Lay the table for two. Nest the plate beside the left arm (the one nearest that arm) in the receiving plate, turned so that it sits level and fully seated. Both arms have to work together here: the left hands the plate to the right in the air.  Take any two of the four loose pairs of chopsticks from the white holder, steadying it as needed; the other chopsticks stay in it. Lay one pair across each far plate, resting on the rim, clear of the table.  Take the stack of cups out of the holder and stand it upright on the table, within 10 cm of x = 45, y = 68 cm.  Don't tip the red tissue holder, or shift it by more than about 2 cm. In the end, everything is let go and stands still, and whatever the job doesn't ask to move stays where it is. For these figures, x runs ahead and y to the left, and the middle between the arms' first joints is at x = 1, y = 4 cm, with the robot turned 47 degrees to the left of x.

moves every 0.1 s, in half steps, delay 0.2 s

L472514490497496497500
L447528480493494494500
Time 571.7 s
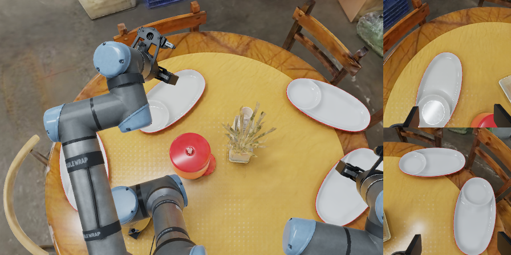C569 R618726303525587542588499452088 L481726380524588542588499452088

L403550463487488490490
L370568451483484485490
L342582439480480482484
L324590433478478478484
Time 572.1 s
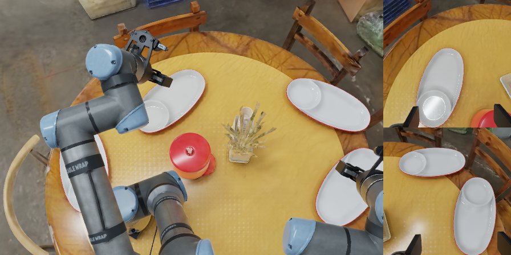C569 R618726303525587542588499452088 L473730377525589539589495455088

L316596427478476477484
L310598425478476477487
L310598423477476475485
L307600422477476475486
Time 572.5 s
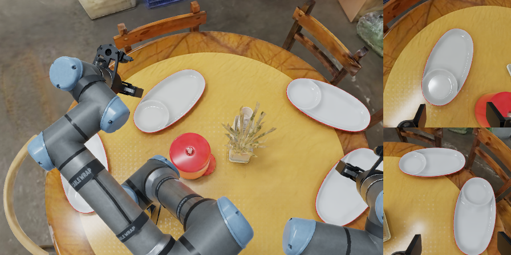C569 R618726303525587542588499452088 L451741369529590533592484464072

L306600420477476475485
L305600421477476475487
L305602421478476477485
L305602421476476477487
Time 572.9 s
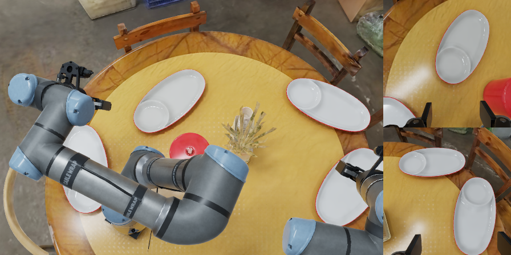C569 R618726303525587542588499452088 L428753360535590527593472476058

L305602421476476477485
L303604422476476477487
L304604419476476477485
L306608419476476477487
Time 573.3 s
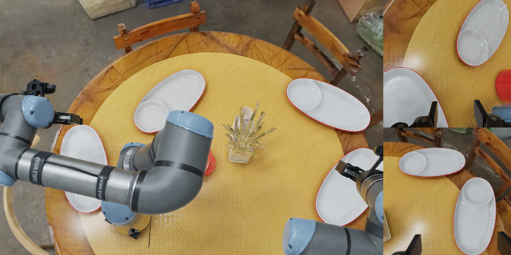C569 R618726303525587542588499452088 L401767350542588521591459490043

L312618414475474476486
L320626411475474476488
L357646402476476477490
L391662395477478479492
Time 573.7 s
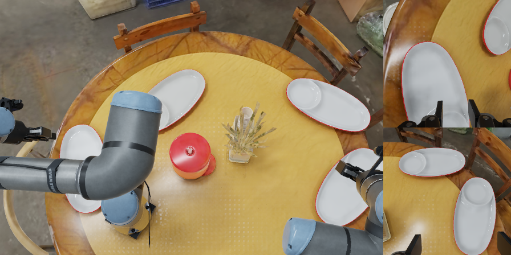C569 R618726303525587542588499452088 L381779342548586518587451503032

L450674404480482482500
L498682415483484485500
L533666443489488489500
L552644468493492494500
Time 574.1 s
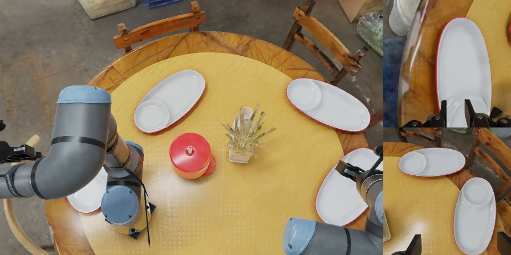C569 R618726303525587542588499452088 L370801329554583514582445516024

L546600486497496497500
L533564495
L519534499
L510518498
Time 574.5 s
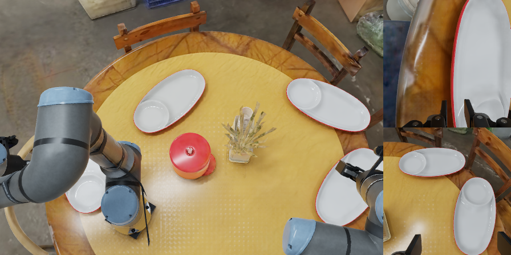C569 R618726303525587542588499452088 L375814326555582514580443519024

L504508499
L502504499
hold
hold
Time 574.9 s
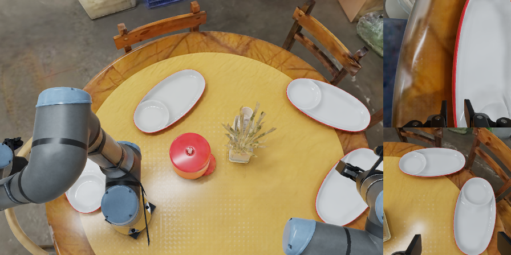C569 R618726303525587542588499452088 L376816326555582514580443519024

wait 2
L510516503500502500500
L520534503500504500500
L526542505
L528544506
L526540507
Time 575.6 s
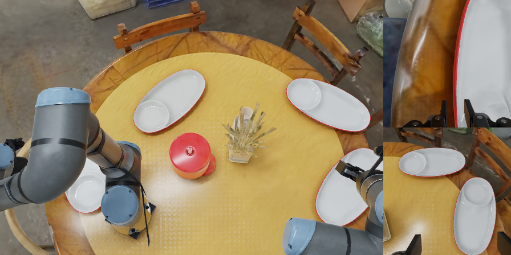C569 R618726303525587542588499452088 L377819326555582513580443519024

L524536506
L519526505
L512516504
L508510503500502500476
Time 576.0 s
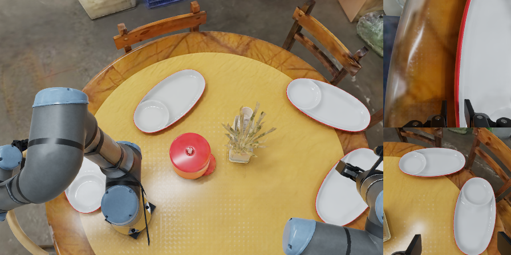C569 R618726303525587542588499452088 L380824326555582513580443518024

L503504503500502500476
L503502501500500500476
hold
L501500502500500500488
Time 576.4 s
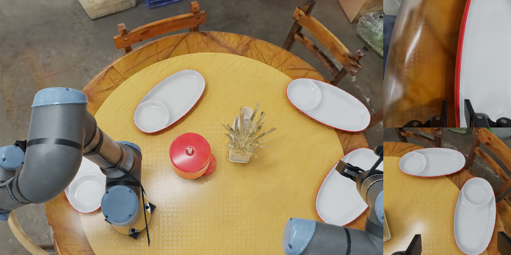C569 R618726303525587542588499452088 L381825327555582512580443518013

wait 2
L496468500
L489436500
L485384506
L478344511
